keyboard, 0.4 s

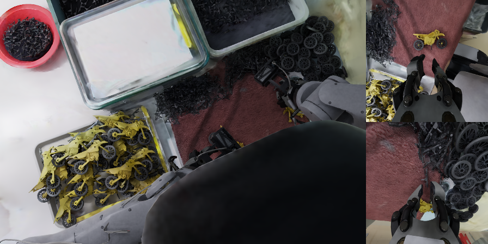R 294 918 233, -12 93 34, 66 -18 73, 18. L 79 848 30, 39 85 37, 66 3 -75, 17. Camera 944, 0 99 15, 100 0 0

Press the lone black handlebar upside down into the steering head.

R> f4 w2 x18
